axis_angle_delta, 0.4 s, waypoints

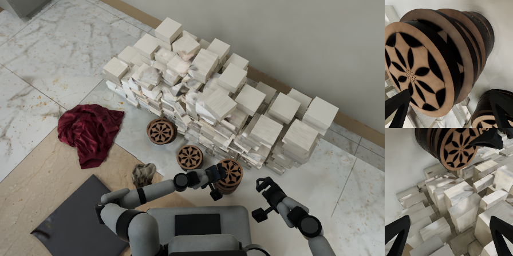R 227 -262 382, 55 17 -82, 57 64 51, 89. L 327 -95 188, 20 -50 -84, -31 78 -54, 89. Camera 44 42 1382, 41 -2 -91, -2 -100 1

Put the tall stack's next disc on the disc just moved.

right position: 0.0 0.0 0.0; rotation: 0.45 0.65 0.61 0.1; gripper: 9.0
left position: 0.1 -0.4 -2.2; rotation: -0.85 -0.20 -0.48 1.1; gripper: 9.0
